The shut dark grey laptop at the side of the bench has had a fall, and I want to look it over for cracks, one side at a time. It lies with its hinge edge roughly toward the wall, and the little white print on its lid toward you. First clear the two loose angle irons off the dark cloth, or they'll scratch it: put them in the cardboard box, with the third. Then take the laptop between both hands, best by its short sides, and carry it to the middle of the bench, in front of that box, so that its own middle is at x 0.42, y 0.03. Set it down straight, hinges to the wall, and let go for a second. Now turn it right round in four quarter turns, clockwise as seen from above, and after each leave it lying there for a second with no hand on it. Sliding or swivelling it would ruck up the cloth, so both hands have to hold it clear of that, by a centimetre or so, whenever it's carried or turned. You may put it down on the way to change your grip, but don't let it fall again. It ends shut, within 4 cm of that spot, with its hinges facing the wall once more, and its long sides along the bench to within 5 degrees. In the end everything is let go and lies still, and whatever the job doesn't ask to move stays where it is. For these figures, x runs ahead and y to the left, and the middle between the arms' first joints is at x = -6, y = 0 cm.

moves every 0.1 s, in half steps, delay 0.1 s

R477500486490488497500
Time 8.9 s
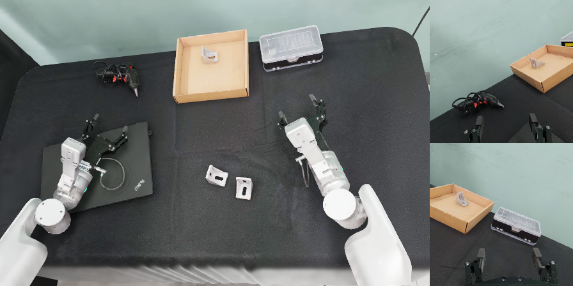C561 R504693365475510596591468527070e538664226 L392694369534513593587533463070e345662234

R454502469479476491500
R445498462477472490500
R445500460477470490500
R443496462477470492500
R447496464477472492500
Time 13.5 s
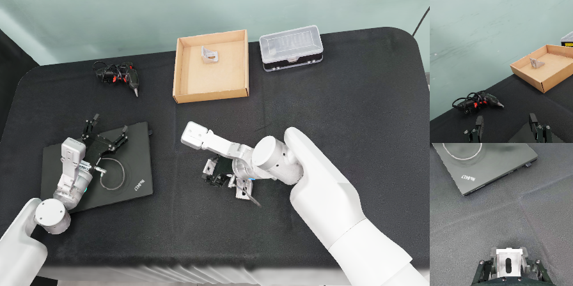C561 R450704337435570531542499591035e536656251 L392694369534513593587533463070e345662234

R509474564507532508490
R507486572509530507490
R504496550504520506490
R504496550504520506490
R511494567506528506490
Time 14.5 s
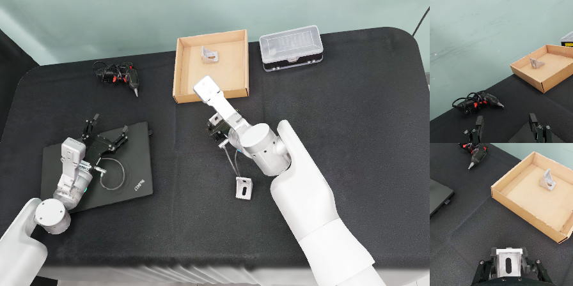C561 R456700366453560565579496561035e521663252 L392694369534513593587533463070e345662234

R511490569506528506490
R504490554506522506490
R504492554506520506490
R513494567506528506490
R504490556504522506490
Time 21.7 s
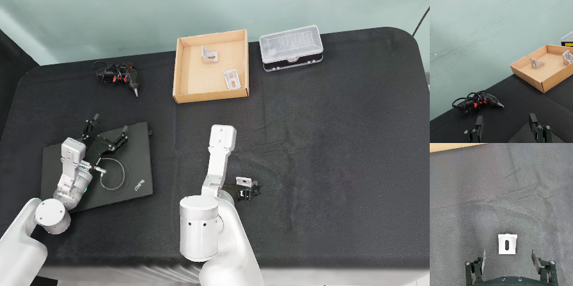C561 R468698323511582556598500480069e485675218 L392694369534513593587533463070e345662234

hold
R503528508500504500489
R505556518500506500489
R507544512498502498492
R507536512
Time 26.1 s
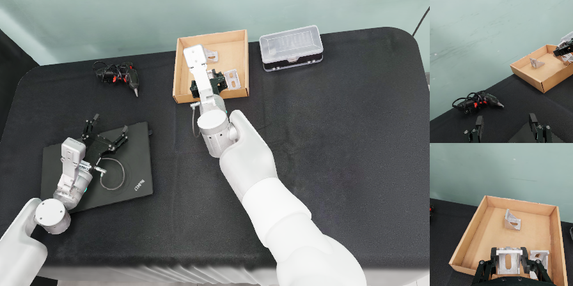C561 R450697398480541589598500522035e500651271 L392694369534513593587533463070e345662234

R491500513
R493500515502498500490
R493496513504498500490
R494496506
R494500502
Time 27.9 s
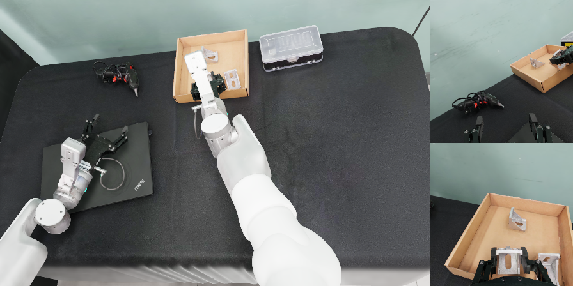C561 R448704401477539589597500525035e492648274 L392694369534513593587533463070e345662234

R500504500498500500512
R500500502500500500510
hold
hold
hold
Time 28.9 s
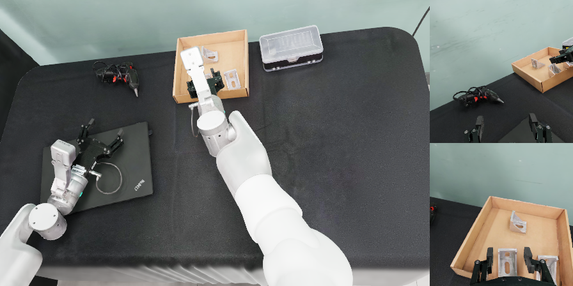C561 R447698400478539589597499525046e497650273 L389693365533514593590524465070e343661229

R485468453479494512481 L460496447482492475500
R482480441473492514487e551508488 L454498445482490473500
R477492435469492516500e541506489 L452500449482490473500
R489498461482494507500 L470502470489494485500
R485498461481494509500 L466502478489496485500
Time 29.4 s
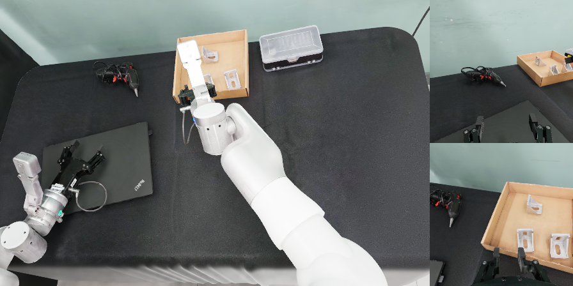C561 R442693387468554578595515529027e508652269 L379692354529521593596498471070e338657218

R476506442471492514500 L456500475484492475500
R485498463483496511500 L463500483489494485500
R483502463481496509500 L463502489489494485500
R474508448471492512500 L449504490484492477500
R477500466481494509500 L459502493489494485500
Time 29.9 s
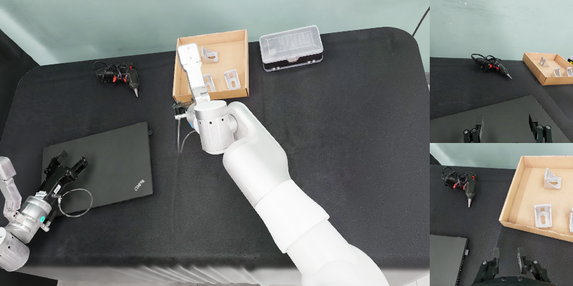C561 R437694375458566563591530530027e509654268 L369693349528527592595477478070e335655213

R473504464483496509500 L456504499489494485500
R462510449473494514500 L446506502484492477500
R469508460479494512500 L450504504489494487500
R471508464481496509500e498494506 L452504504491494485500
R462514451473494512500e497492508 L444506504486492477500
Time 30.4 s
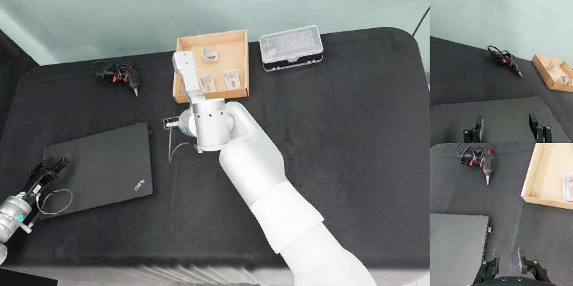C561 R430695364448571547585544527027e507655267 L358694349528533590591460486070e333653212

R473512464480494507500 L450502506489492485500
R469510466481494509500 L450500508489494485500
R460514453473492512500 L442504506486492477500
R469510464479494510500e499486512 L450500508491492485500
R472508468481496509500e507482516 L458502505491494487500
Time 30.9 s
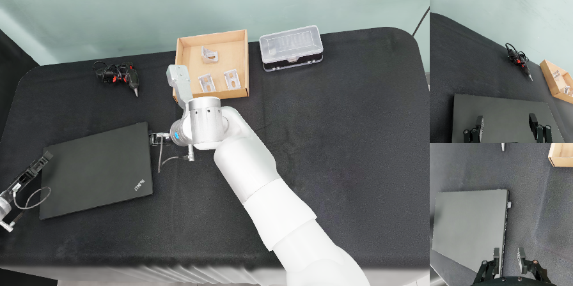C561 R420698352438574527579558522027e504654269 L345695350529538588582443498070e332652215

R480512469482496505500 L458502505489494483500
R478514470482496505500 L454500505491494485500
R478508476486496507500 L468498504493496490500
R485512483488498505500e507482514 L476506504495496492500
R489514487490498505500e511478517 L482510503495496492500
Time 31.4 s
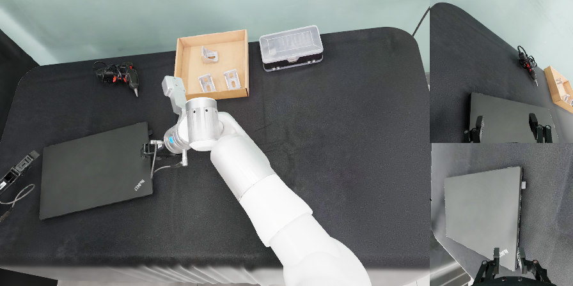C561 R414700345432572514574566515027e503652271 L337696351530542586575434506070e331651218

R502520496494498500500 L488512501496498494500
R500516496 L492512503496498494500
R493512492494498502500 L492510503498498494500
R491512491494498502500e501482514 L492510501498498494500
R494514494494500500500e505480516 L494512500498498494500
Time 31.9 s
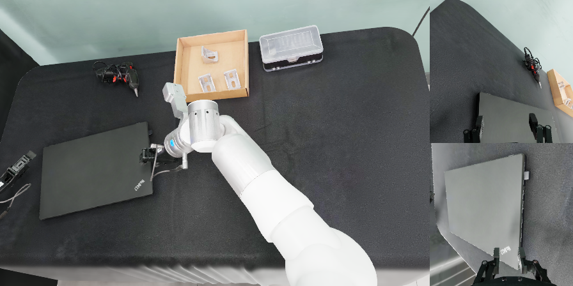C561 R412703342430571508571569513027e504649273 L333699351530543585571431510070e331651220

R502512500496500498500 L496508500
R502506502
hold
hold
hold
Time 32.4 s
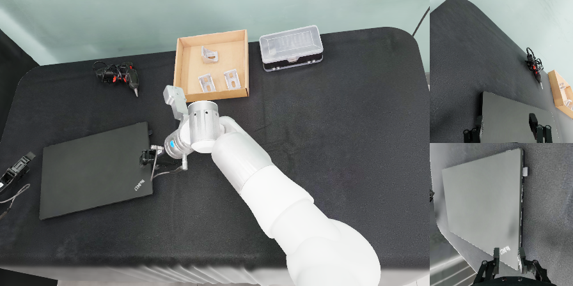C561 R412705342430571506571569511027e504647275 L333700351530543585570429511070e331652221

R496518502 L502518504
R494532502 L503532508
R496536502 L503534508
R496528504 L503524508
R496522504 L502520506498502500500
R498514504e499488508 L502514506
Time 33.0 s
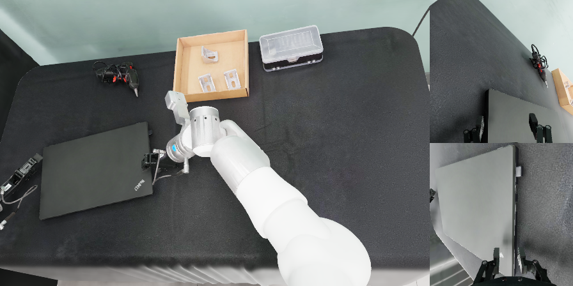C561 R411711342430571506571570511027e501646275 L333707353531543585570429511070e333653223

R500512502e503486510 L498510504
R504514504 L500510502
R506514504 L500512500
R502512502 L500510500
R500510502 L498510500
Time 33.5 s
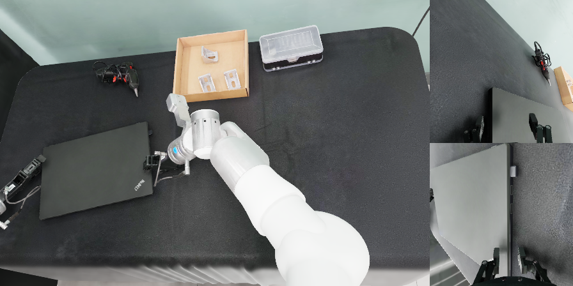C561 R411714342430571506571569511027e500645276 L334710353531544584570429511070e333654225

R500512502 L498510500
R502510502 L500508500
R504510500 L500508498
R506510500 L500506498
R506510500 L500506498
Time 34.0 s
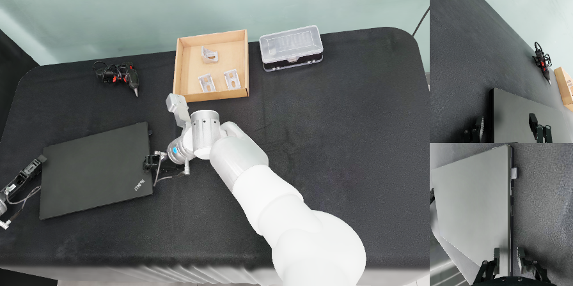C561 R410715343429570506570570511026e499644276 L333710354531543585570429510070e334654226

R506508498 L500506496
R506508498 L500508496
R506508498 L500506496
R506508498 L500506498
R506508498 L500506498
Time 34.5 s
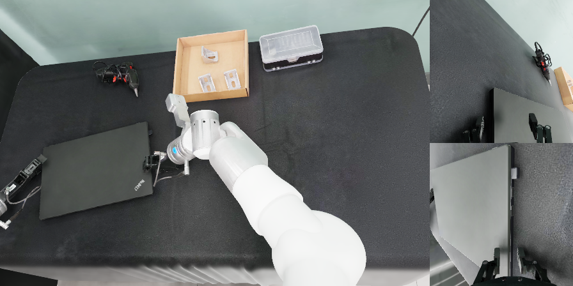C561 R410715343429570506571570511026e499644276 L333710354531543585570429510069e334654226

R506508498 L500506498
R506508498 L500506498
R506508498 L500506498
R506508498 L502506498
R504498498 L504496498
R502488498 L504488498
R500488500 L504490498
R498490502 L500490502
R498492502 L498490504
R498492502 L498490504
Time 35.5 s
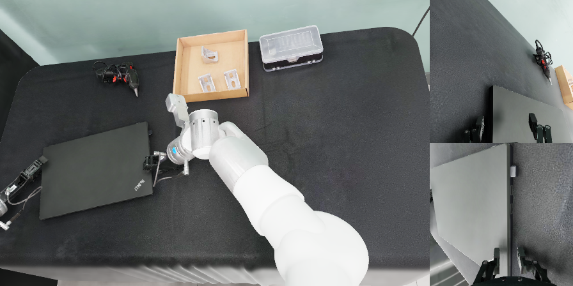C561 R411714342430572506572569511026e500645276 L334710353531545584570429511069e334654225

R498492502 L498490504
R498494502 L498490504
R498496500 L498492504
R498496500 L498494504
L500496502
hold
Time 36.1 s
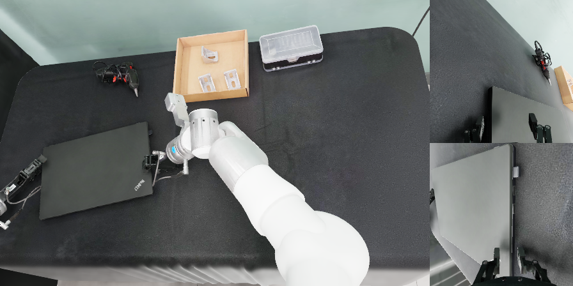C561 R410713342430571506571569511026e500645276 L334710353531544584570429511069e334654225

hold
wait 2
R492504501 L510504503
R484508499 L518510505
R482506497 L520512505
R484506497 L518510503
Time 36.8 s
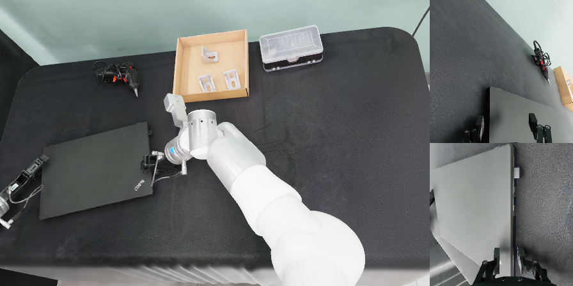C561 R409714342430571506571569511026e498644276 L336710354531544584570429511069e334655225

R486502499 L514506503
R486498497 L514504501
R490496497 L514502499
R490494497 L516500499
R488492499500500502483e503490508 L516498501
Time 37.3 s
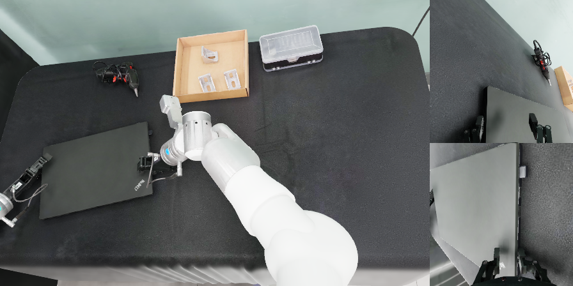C561 R407715342431572507572569511027e496644277 L337710354530544585571430511070e335655225

R488492499500500502483e503488508 L518496501
R486486499502498502487 L516494503
R482478503502500506495 L516490505
R482470503500500506495 L516480505
R482462503500498506495 L514470505
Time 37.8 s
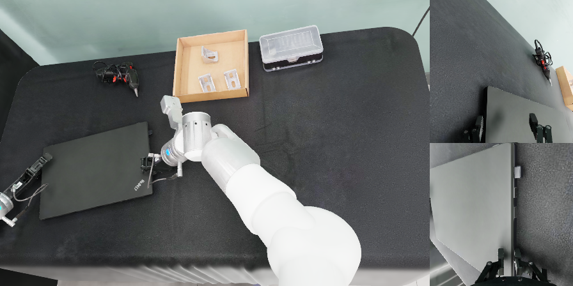C561 R408715342432573507573567510015e497643277 L337710354529545584571430513070e335655225

R480450503500498506504 L515456507
R478442502500498506500 L515448507506502498500
R480456499502498506500 L515460507506502498500
R480472499503498508500 L514478505504504498500
R480480497501498508500 L514486505
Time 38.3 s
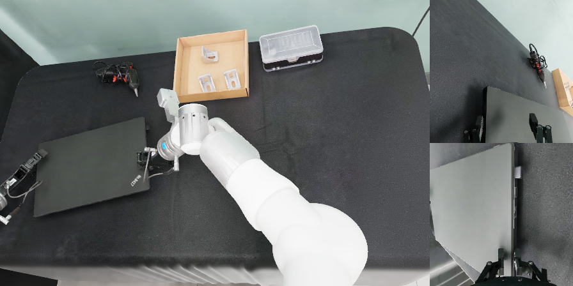C561 R408710343432573507574567510015e499642278 L337704355529545584571431513070e334654223

R480480497500500506500e500490506 L514486505
R480482497 L514486505
R482480499 L515486507
R482482497500498506500 L515486507
R480482497500498506500 L514486505504502496500
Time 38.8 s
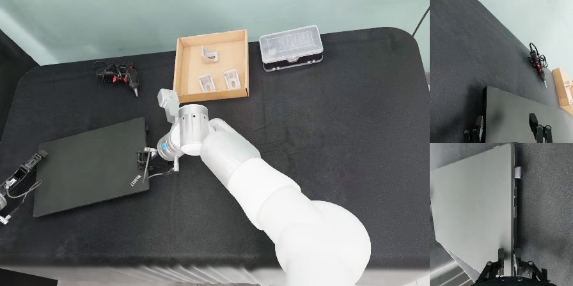C561 R408709343432573508573567510015e500641279 L337704355529546584571431513070e334654223

R482484497500498506500 L514488503
R482484497 L514490503
R482484497 L514490505
R482484497 L514490505
R482484497 L514490505
R482484495 L514492503
R482484495 L514492503
R482484495 L514492503
R482484495 L516492503
R482484495 L516492503
R503482492 L536488503502506498500
R523478486500502504500 L558486504502508498500
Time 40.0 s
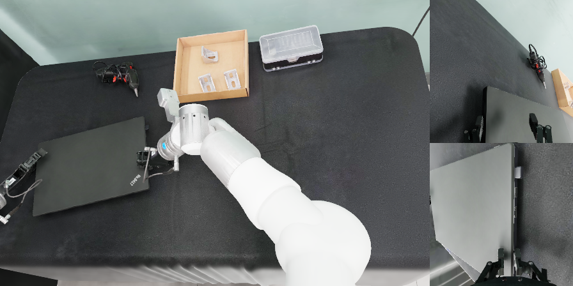C561 R408709343432573507573568510015e502641278 L338704355529545584571431513070e334655223

R545480485500506504500 L580486502502508496500
R553482480500506506500 L588488500502510496500
R553482482498506506500 L588486500504510496500
R553482482498506506500 L588488500502510496500
R555482482500506506500 L590488499502510496500
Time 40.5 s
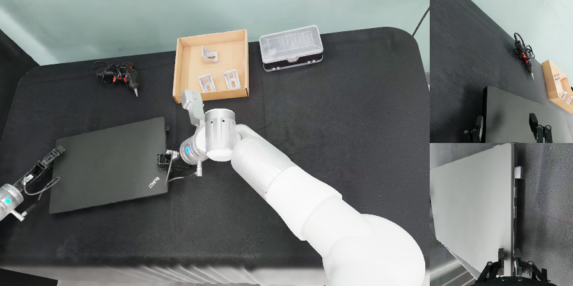C561 R423707340432573511573568507014e518644273 L353702355533545583571430509070e337657222

R553484482500506504500 L590488499502510498500
R551484482500506504500 L588488502502510498500
R553486482500506504500 L590486501504510496500
R553486484500506504500 L590488501504510496500
R553488482500504504500e545506461 L592490499502510496500
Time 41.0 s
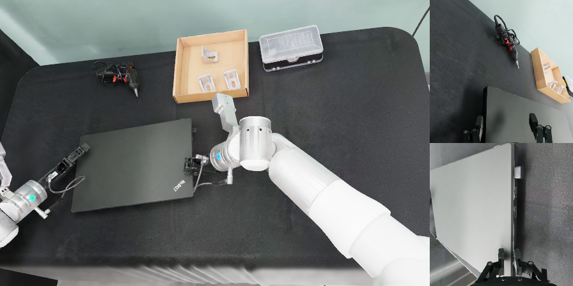C561 R440707336433573515574567502014e533644266 L371702355538545581572431505070e341661223

R555488482500506506500e543508457 L594488499502510496500
R553490482500506506500 L590488499502510496500
R551492482500506504500 L590490499504510496500
R553490484500506504500 L592490499504510496500
R553492484500506506500 L592492499502510496500
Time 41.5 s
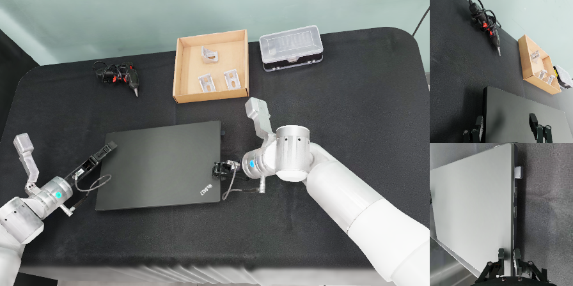C561 R456707332434573519574567498014e545643256 L388703355542545578572431501070e347664225

R553492484500506506500 L592492499502510496500
R553492484500506504500 L594492499502510496500
R551494484500504504500 L592492497502510496500
R545494487502504504500 L584490498502508496500
R539494487500504504500 L578492498502508496500
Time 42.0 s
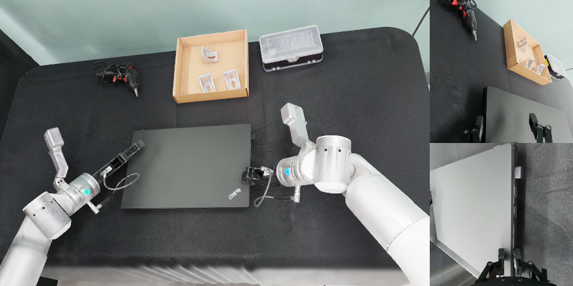C561 R473708328435573522573568494014e553640247 L406704355547546576572431497070e353667228

R516504493 L554502498504506496500
R496514498 L530516498502504496500
R484518497 L518520497
R484516497e490518499 L516516497
R486510499e492516497 L516508497
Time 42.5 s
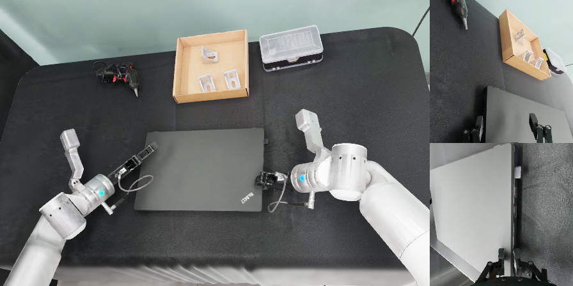C561 R478712326436573523574567493014e555639244 L412708354548545575572431496070e356669229

R488504499 L514504499
R494498500500500506514 L508500499
R502496500502500504513 L500498500
R508496499502500502509 L494496498
R516496497 L486496499
